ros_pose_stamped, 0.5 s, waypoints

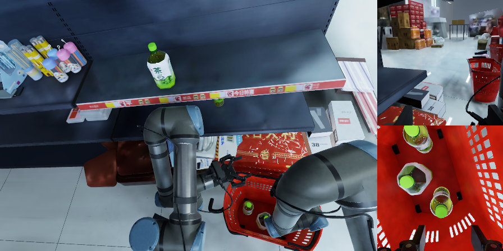R 381 -173 -537, 0 0 -100, 98 -20 0, 57. L 413 51 -248, 66 -73 -14, -74 -67 0, 87. Camera 71 0 674, 42 35 -83, 38 -91 -19
right_pose: {position: {x: 0.3810, y: -0.1730, z: -0.5370}, orientation: {x: -0.774, y: -0.633, z: 0.003, w: 0.000}}
right_gripper: {position: 0.0568}
left_pose: {position: {x: 0.4133, y: 0.0507, z: -0.2480}, orientation: {x: 0.691, y: -0.308, z: 0.598, w: 0.265}}
left_gripper: {position: 0.0868}

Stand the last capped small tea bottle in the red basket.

right_pose: {position: {x: 0.3415, y: -0.1877, z: -0.4050}, orientation: {x: -0.844, y: -0.536, z: 0.002, w: 0.003}}
right_gripper: {position: 0.0569}
left_pose: {position: {x: 0.4132, y: 0.0506, z: -0.2481}, orientation: {x: 0.691, y: -0.308, z: 0.598, w: 0.265}}
left_gripper: {position: 0.0873}
